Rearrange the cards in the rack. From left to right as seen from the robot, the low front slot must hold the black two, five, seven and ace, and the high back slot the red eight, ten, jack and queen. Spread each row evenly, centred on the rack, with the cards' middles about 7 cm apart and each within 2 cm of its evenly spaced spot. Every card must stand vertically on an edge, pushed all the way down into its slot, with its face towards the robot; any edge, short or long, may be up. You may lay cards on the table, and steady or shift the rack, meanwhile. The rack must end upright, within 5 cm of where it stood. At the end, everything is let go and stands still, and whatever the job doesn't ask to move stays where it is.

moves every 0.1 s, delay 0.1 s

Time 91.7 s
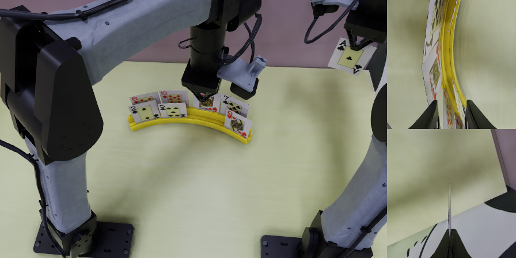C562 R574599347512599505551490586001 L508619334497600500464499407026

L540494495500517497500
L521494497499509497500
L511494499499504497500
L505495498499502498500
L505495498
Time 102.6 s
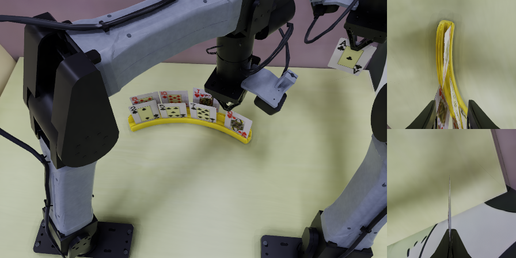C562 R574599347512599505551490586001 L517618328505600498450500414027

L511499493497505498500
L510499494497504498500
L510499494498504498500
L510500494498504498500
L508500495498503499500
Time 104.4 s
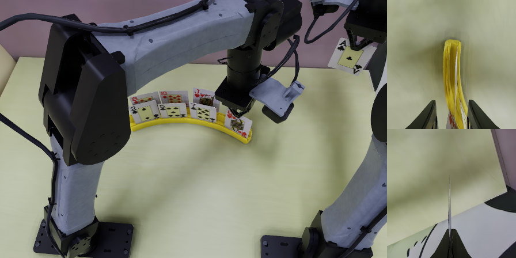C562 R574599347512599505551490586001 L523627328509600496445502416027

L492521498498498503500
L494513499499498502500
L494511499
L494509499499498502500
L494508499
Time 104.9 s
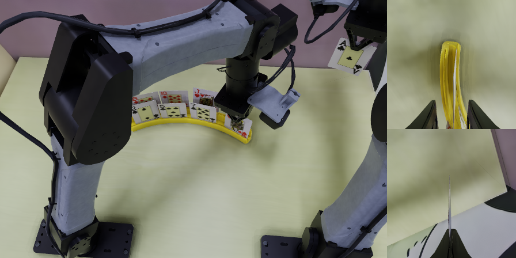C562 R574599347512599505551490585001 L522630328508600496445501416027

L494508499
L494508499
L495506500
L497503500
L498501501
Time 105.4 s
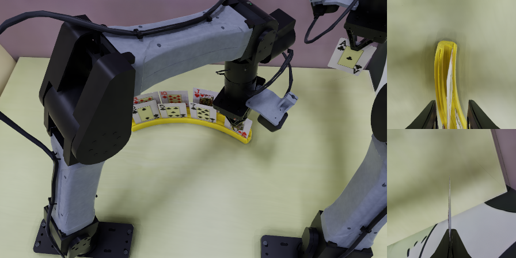C562 R574599347512599505551490585001 L521632327507600495446499416027

hold
hold
hold
L500499501500500500478
L500499501500500500478
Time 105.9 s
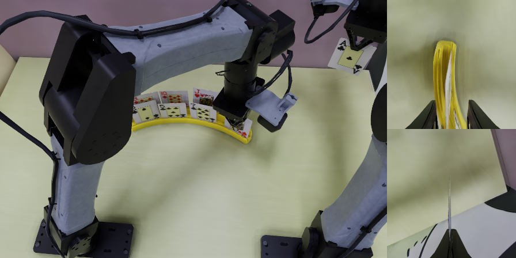C562 R574599347512599505551490585001 L521632327506600495446499416015

L500499501500500500485
hold
hold
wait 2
L500492501
L500484501
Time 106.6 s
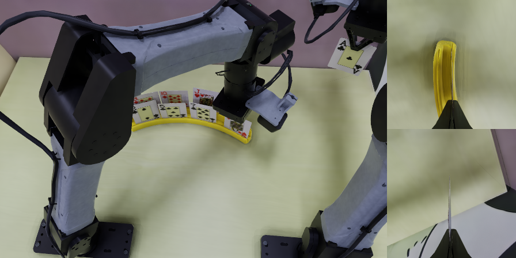C562 R574599347512599505551490585001 L521632327506600494446498416001

L502463503
L504446504
L505433506504500496500
L504432506506500495500
L501444511511497495500
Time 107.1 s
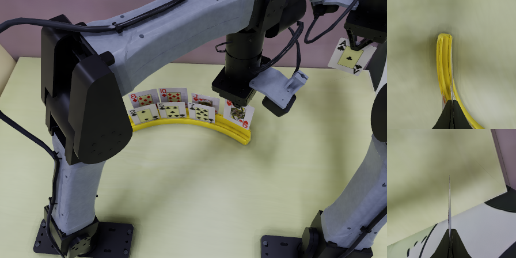C562 R574599347512599505551490585001 L520610326506600494446499416001

L498457516516495497500
L496481514512494502500
L496495511509495504500
L498518507502497508500
L500539504496498512500
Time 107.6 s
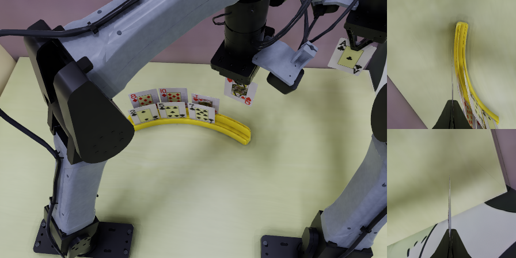C562 R574599347512599505551490585001 L519603331506600506451508413001

L501547501495499511500
L499545498496500508500
L499526497499500504500
L500513497
L502505499
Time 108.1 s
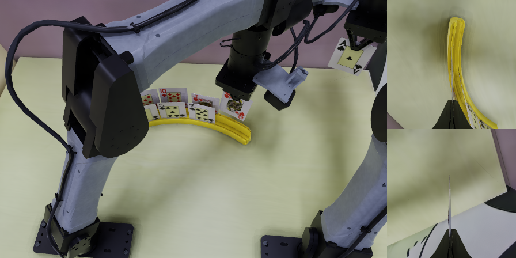C562 R574599347512599505551490585001 L520618331497600500452498412001

L501505499
L501504498
L500503498
L500502498
L500502498
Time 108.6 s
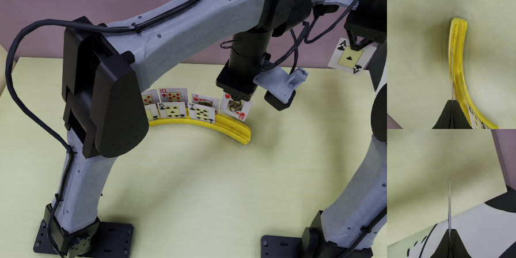C562 R574599347512599505551490585001 L520619332497600500452499412001

L500502498
L501501498
hold
hold
hold
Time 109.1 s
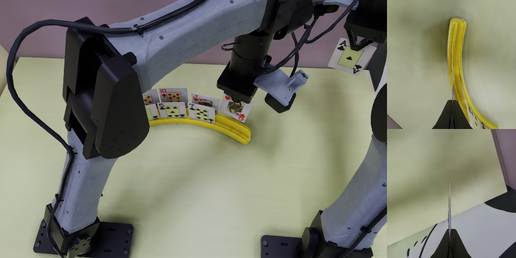C562 R574599347512599505551490585001 L520619331496600501452499412001

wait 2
L500501500
L501504500499500501500
L500505500
L500507500
L500509500498500502500
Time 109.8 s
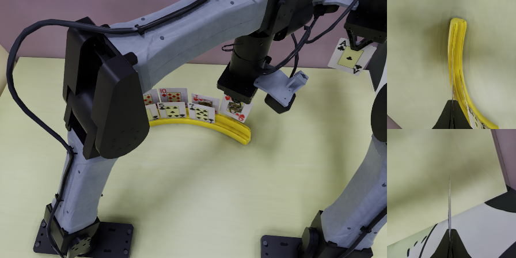C562 R574599347512599505551490585001 L520620331496600501452499412001

L500511500498500503500
L500511500497500503500
L500511500497500503500
L501508500
L501505501
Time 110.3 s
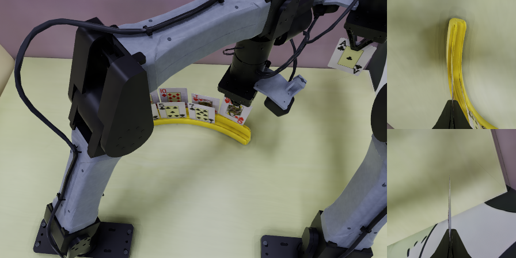C562 R574599347512599505551490585001 L520623331493600499452496412001

L501503501
L501502501
L501502500
L501502501
hold
hold
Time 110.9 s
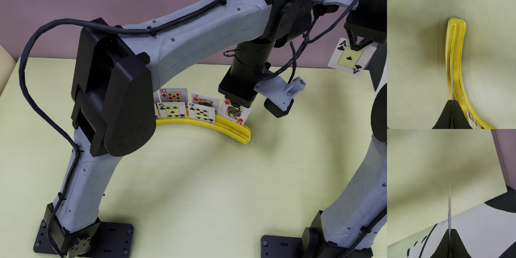C562 R574599347512599505551490585001 L520624331492600498452495413001

L501498501
hold
hold
hold
L499500501499500497500
L498501501497500494500
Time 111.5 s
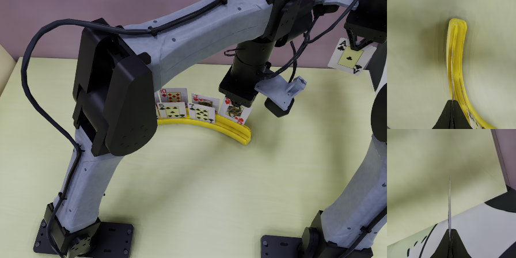C562 R574599347512599505551490585001 L520624332493600498452495413001

L497502499496501493500
L494501498494500492500
L494499498494500493514
L495499497495500494512
L490490499498500494509
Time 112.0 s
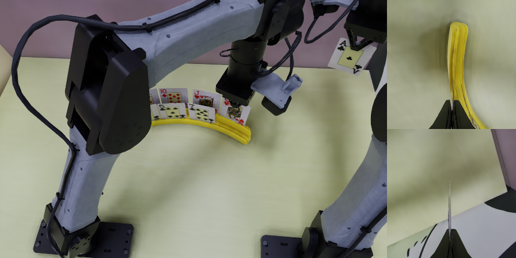C562 R574599347512599505551490585001 L520626332498600495452494413012

L485479500500500493500
R492500497 L466470506501500492500
R484500494 L450466510502500491500
R464500485 L436473513501501493500
R445496478500499500500 L430480513501502495500
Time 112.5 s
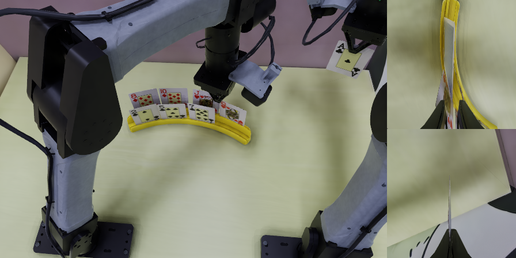C562 R571601345512599500551493586001 L505619335503600495454497411012

R432491474 L429487512500504496500
R429490471504502501500 L429489511500505496500
R430492469504504502500 L429488511500505496500
R430494468504505503500 L429488509500506496500
R431494467504505505500 L432489507500506497500
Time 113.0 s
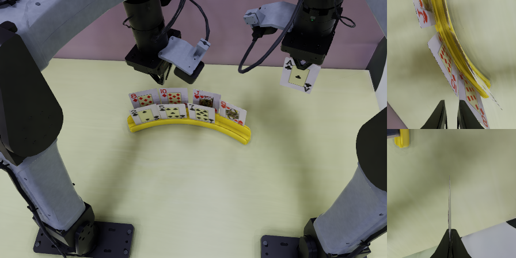C562 R541599334512599503546492588001 L475614344505600496457498410012

R431495466504506506500 L435490506500507497500
R436508472498506504500 L452492502500507497500
R441521477492506502500 L466492501501507497500
R460546491490506500500 L485492499502506497500
R474566502490506498500 L494493499502504497500
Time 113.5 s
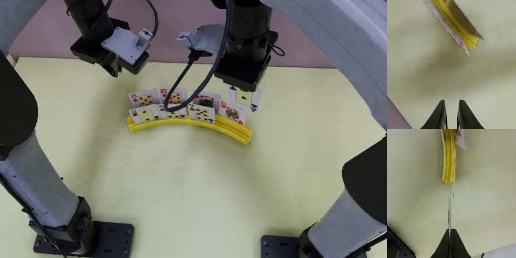C562 R517604325510600501547495588001 L455613346505600493453496412012

R491562507492504498500 L498493499502503497500
R499551508494502499500 L499493499502501497500
R501531506 L499493499502500497500
R504520502 L499493499502500497500
R503512500 L500493499502500497500
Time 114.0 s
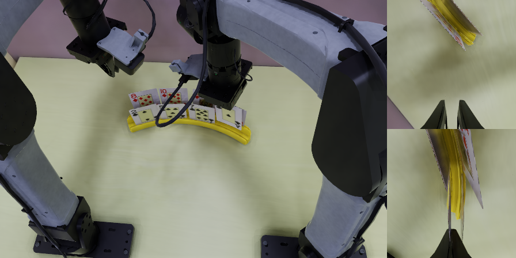C562 R515623329512599495551498586001 L454613346506600493451497413012

R502510499 L501494499502500498500
R501508499 L501496499
R500507498 L500498499
R500506499
R499505499
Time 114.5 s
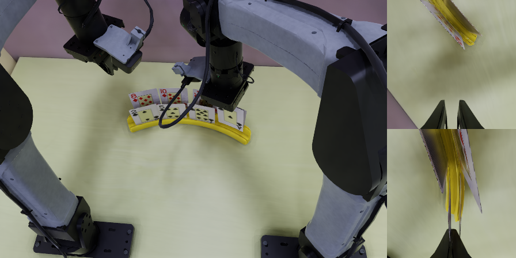C562 R516624329512599495550498586001 L455611346508600495451499413012

R499505499
R500505499
R500505499
R500504499
R499502499
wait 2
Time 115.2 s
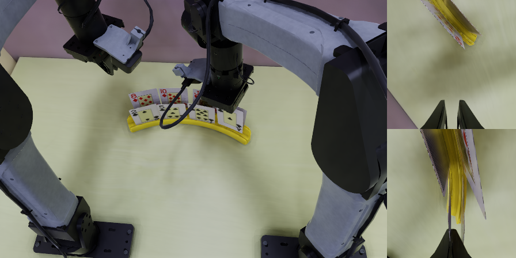C562 R515625329511599494550500587001 L455611346508600495451499413012

hold
R501502500
R502504501499501499500
R502506500498501498500
R502507500498501498500
R501506500498500498500
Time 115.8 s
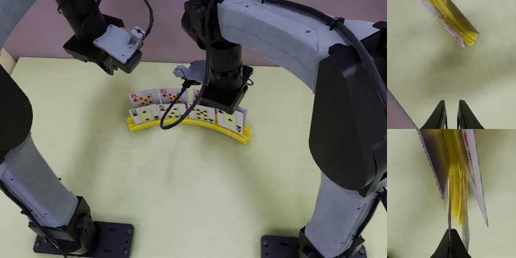C562 R516627329512599492550501587001 L455611346508600495451499413012

R501506500
R501506500498500498500
R502507500498500498500
R502507500498500498500
R502505500
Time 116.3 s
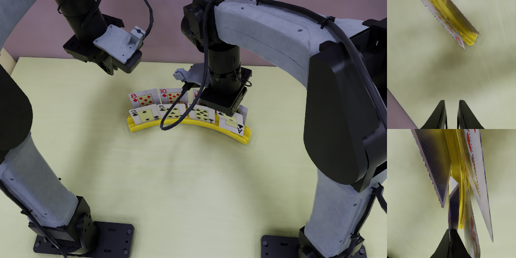C562 R516629329513599490550502586001 L455611346508600495451499413012

R501503500
R501503500
R501503500
R501503500
R501503500
R501503500
R501503500
R501502500
R501502500
R501502500
R501502500
R501502500
R501502500
R501502500
R501497500
R501492500
R499487501
R497482500
R492480499504500502500
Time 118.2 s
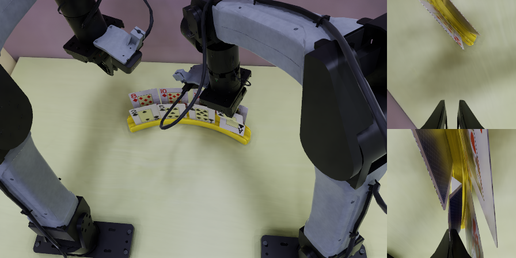C562 R516628328514598487550504586001 L455611346508600495451499413012

R486481497508500504500
R488482498508501504500
R491481498507500504500
R498484501506501504500
R503486503506500504500
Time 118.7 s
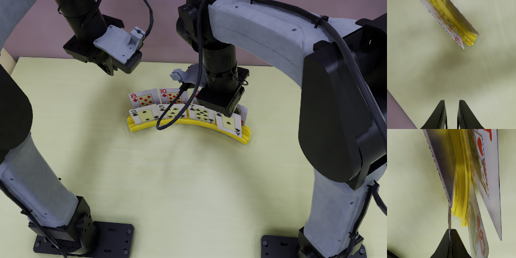C562 R515628328514598488550503586001 L455611346508600495451499413012

R503488503506500504500
R503487503506500503500
R502485503506500503500
R501484503506500503500
R501484502506500504500
